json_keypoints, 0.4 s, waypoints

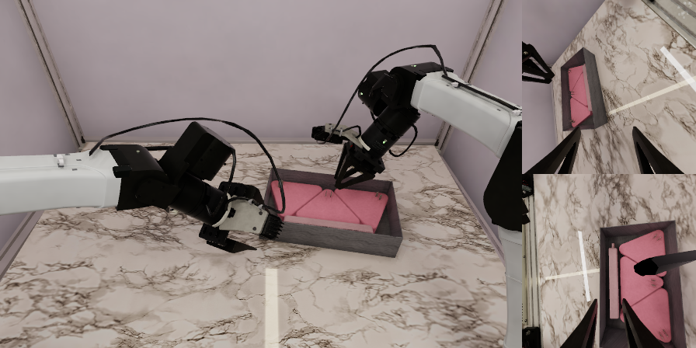R 375 -173 171, -8 52 -85, 97 -15 -18, 33. L 240 -2 169, 20 -68 -71, -77 34 -54, 66. Camera -168 -8 632, 77 0 -64, 1 -100 1
{"right": {"points": [384.3, -236.0, 272.7, 349.3, -169.4, 175.5, 400.7, -177.4, 165.9]}, "left": {"points": [216.5, 78.6, 254.4, 207.0, 12.3, 146.0, 273.3, -17.1, 192.4]}}

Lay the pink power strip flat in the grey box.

{"right": {"points": [381.7, -240.3, 282.5, 348.6, -173.3, 185.1, 399.0, -181.5, 176.1]}, "left": {"points": [216.5, 78.6, 254.5, 206.9, 12.2, 145.9, 273.7, -17.3, 192.7]}}
